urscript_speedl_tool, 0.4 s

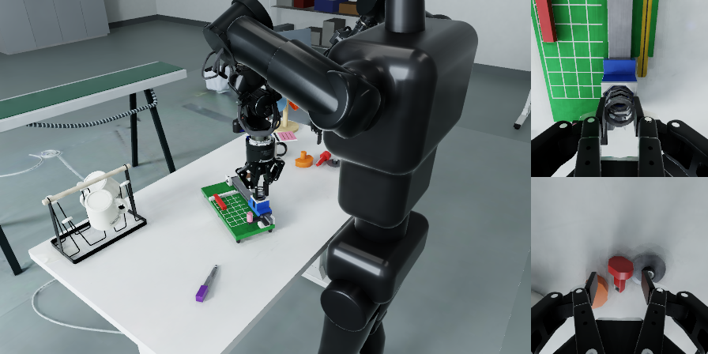R 213 639 1281, -4 100 -5, 82 0 -58, 58. L -15 606 920, -1 100 2, 88 0 47, 30. Camera 704, 0 52 86, 100 0 0

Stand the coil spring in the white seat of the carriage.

speedl(in_tool([0.000, 0.000, 0.000, 0.00, 0.00, 0.00]), a=5) # right
rq_move(85) # right
speedl(in_tool([0.001, -0.005, 0.000, 0.00, 0.00, 0.01]), a=5) # left
rq_move(255) # left
